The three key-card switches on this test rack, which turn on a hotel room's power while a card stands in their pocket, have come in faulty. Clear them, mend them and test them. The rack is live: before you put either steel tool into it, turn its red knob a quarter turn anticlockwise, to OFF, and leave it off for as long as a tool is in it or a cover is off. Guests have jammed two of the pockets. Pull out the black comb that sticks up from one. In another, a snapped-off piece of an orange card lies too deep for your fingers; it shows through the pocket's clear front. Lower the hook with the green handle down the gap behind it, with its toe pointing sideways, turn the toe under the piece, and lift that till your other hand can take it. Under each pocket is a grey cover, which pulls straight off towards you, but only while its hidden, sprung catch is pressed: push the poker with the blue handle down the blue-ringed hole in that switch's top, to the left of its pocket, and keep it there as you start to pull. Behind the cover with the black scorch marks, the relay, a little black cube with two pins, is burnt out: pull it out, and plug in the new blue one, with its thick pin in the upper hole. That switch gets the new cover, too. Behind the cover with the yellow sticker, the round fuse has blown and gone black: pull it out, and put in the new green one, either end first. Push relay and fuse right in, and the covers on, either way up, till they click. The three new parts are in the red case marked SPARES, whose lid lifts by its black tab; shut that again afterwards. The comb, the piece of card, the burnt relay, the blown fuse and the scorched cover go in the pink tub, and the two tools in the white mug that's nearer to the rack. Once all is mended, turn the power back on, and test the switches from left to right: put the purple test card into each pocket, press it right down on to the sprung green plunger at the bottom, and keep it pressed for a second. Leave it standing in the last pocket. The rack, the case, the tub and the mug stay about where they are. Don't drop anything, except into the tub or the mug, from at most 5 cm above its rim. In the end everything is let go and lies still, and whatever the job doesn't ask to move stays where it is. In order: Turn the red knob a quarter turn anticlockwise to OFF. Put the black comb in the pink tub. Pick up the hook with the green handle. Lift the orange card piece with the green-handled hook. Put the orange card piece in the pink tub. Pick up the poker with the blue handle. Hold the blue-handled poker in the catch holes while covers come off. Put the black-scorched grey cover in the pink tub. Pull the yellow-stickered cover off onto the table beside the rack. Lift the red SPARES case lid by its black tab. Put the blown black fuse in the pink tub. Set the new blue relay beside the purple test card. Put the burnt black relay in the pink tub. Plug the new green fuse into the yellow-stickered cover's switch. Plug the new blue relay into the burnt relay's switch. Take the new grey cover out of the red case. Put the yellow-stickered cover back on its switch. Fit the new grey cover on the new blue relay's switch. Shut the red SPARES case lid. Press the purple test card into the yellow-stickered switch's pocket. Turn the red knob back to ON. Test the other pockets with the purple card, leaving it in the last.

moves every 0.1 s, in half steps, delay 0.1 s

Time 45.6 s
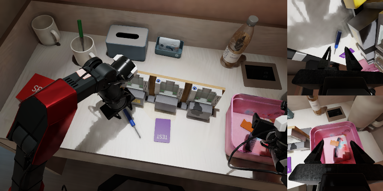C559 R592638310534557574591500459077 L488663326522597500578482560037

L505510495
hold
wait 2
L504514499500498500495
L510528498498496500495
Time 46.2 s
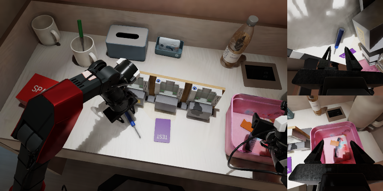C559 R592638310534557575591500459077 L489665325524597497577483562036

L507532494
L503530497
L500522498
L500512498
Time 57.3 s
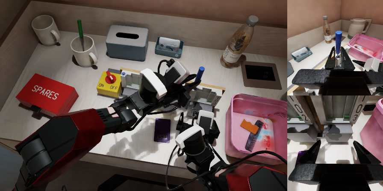C559 R547662325523543587597501475095 L542626338586513550550504414014

R509502531 L496568499489500515490
R510502526 L494584501486500520490
R505502515 L494578501486500518490
R503502505 L494576501487498517490
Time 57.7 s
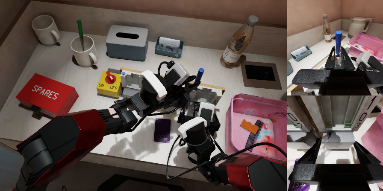C559 R549662330523543587597501474095 L542627338585513550550504414014

R500502500500500500460 L496576501487498517490
R500502500500500500460 L496576501486500518490
R500502500500500500460 L494576501486500520490
R500502500500500500460 L494576501488498519490
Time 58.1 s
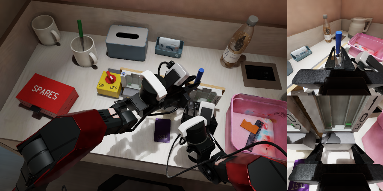C559 R549663331523543587597501474075 L542627338585513550550504414014

R502502500498500500460 L494576501487498517490
R502502500498500500460 L494576501486500518490
R499500496 L494576501486500518490
R499500494 L494576501488498519490
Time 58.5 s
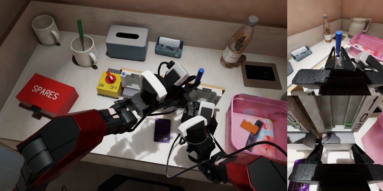C559 R549663331523543587597501474075 L542627338585513550550504414014

R497500486 L496576501488500519490
R496502480 L494576501486500518490
R493504469 L494576501486498518490
R491504461 L494576501486498518490
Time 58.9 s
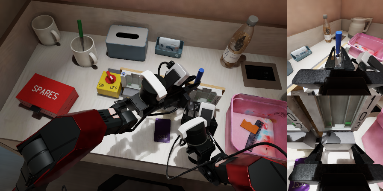C559 R549663329523543587597501474075 L542627338585513550550504414014

R490504455 L496554501491500514490
R489504451 L497532503494500510490
R488496458 L498508502497500503490
R488490464 L500484500502500498490
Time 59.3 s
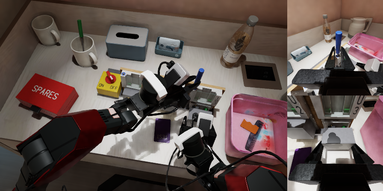C559 R547665321523545586597499474075 L542627338585513550550504414014

R493492479 L502462500
R496494491 L502444500503500495490
R500494498 L502438500503500495490
R498494498 L500438500502500498490
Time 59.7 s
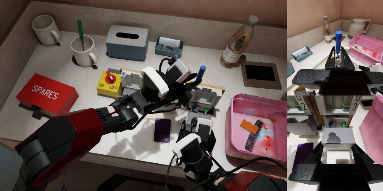C559 R546665318523545586597499475075 L543623338585514550550504414014

R500494498 L500454500
R500494498 L500468500
R498494498 L500486500
R498494498 L498492500
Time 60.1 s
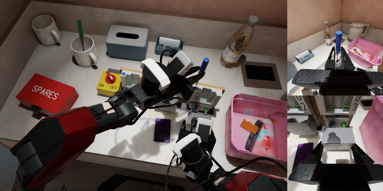C559 R546665318523545586597499475075 L543616338585513551551504414014

R500494498 L498494500
R500494498 L498494500
R500494498 L500494500
R500494498 L500494500
R500494498 L500494500
R498494498 L500494500
R498492498 L500494500
R498494498 L500496500
R500496498 L500494500
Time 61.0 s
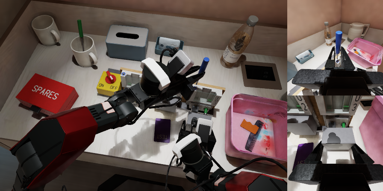C559 R546664318523545586597500475075 L543615338585513551551504414014

L500496500
R500496500 L500496500
R500496500 L500496500
R498496500 L500496500
R498496500
L500496500
L500496500
L500496500
L500496500
L500496500
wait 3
R504474499
R508450498
R512404499
R516374500503502503490
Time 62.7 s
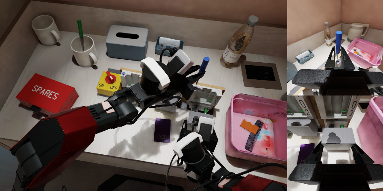C559 R547659317523546586597498475075 L543615338585513551551504414014

R520350499503504503490
R520342499505502505490
R538350496503504505490
R558360493501506506490
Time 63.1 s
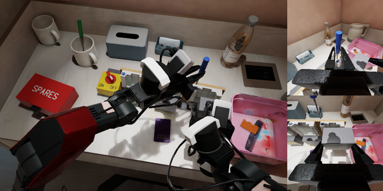C559 R550634316524547585596499473075 L543615338585513551551504414014

R595402485495512505490
R622438478493514506490
R639482473491518504490
R641504472491518504490
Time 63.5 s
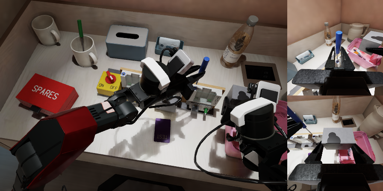C559 R568618313528552581595500467075 L543615338585513551551504414014

R615554474491516504490
R592594479493514504490
R554622484492506502490
R534624488494504501490
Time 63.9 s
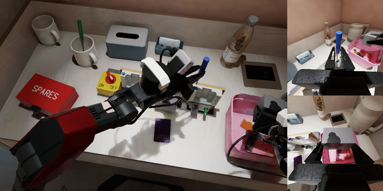C559 R589631310534556576591501459075 L543615338585513551551504414014

R515602493
R507582494
R502550498496500499525
R502524498496500499525
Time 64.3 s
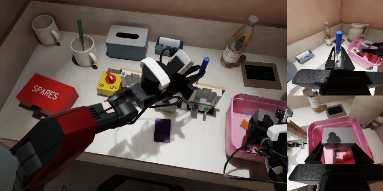C559 R591644308534556576591501458076 L543615338585513551551504414014

R500508500498500500521
R500506500
R500506500
R502506500
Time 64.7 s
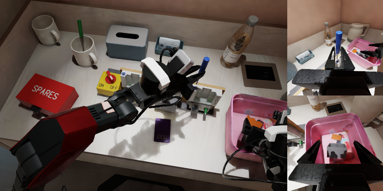C559 R591646308534557575591501458098 L543615338585513551551504414014

R502506500
R500504500
hold
R500504500
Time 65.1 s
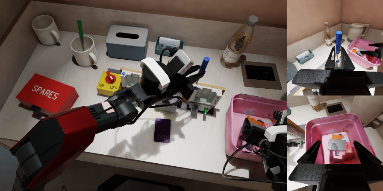C559 R591646308534556575591501458098 L543615338585513551551504414014

R502504500
R502506500
R500504500
hold
R500504500
R500504500
R502504500
R500504500
R500504500
R500504500
R500504500
R500504500
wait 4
R494476493 L475498506
R487454489500498498500 L450498513
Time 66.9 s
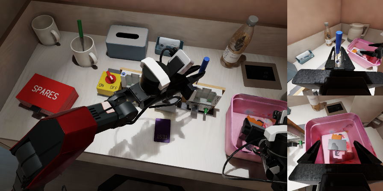C559 R591646308534557574591500458098 L542615338585513550550504414014

R451440511500482498500 L405494526498498500490
R419436533502470500500 L378494532
R388452548500460498500 L361494538
R370468552498454498500 L357494541498498502490
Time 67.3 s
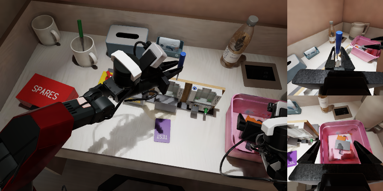C559 R578635312523557579596499473098 L521613343586513549549503413014

R367506547492466483500 L357498539
R376530540491482469500 L355496541496496501490
R407560523494502454500 L375500535496494501490
R445574510500522447500 L394500530
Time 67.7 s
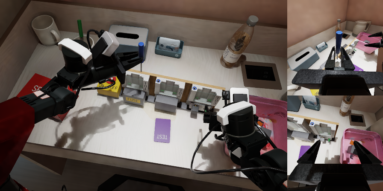C559 R559636319521557580598484485098 L498612349586514549549503413014

R457566493510526444500 L438520516
R451554484516522445500 L469536509
R415544497522514462500 L492532502
R382544514524506478500 L498518500
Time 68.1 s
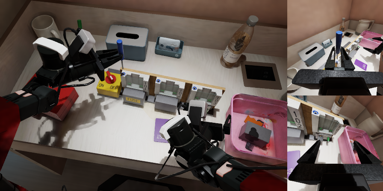C559 R551644318554535577582455464098 L487614352585514550550503414014

R363544537517494504500 L500506500
R361548548506484525500
R363544547502484536500 L500504500
R364540543503484538500 L500506502
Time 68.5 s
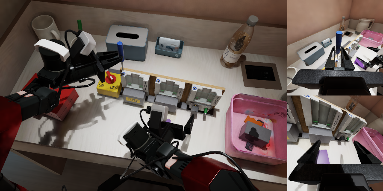C559 R526652325549530582586465462098 L487615352585515550550502414014

R360544532501484539500 L500504502
R362552523499484539500
R383548516497488531500
R406540511498490525500
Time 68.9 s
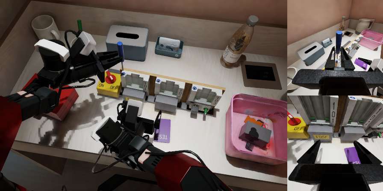C559 R498659331528541587596495472098 L487615352585514550550503414014

R450526524499494515500
R484514537499496506500
R500506527
R505500515
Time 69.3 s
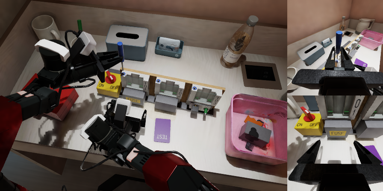C559 R491663335522544587597500475098 L487616352585515550550503414014

hold
hold
hold
L498506500
L498512500
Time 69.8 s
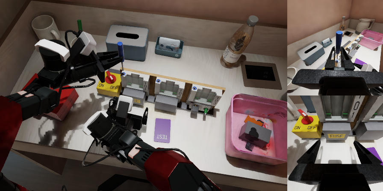C559 R492663336523543587597501474098 L487616352585514550550503414014

L498512500
L498514500498500498490
L498514500
L498514500
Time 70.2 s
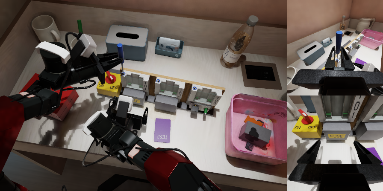C559 R492663336523544587597501474098 L487618352585514550550503414014

L498514500
L500514500
L500512500
L500514500
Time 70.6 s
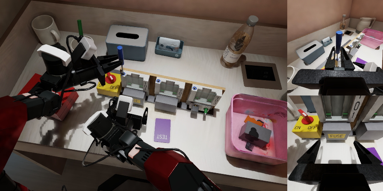C559 R492663336523544587597501474098 L487620352585514550550503414014

L500514500
L500516500
L500518500
L498522500
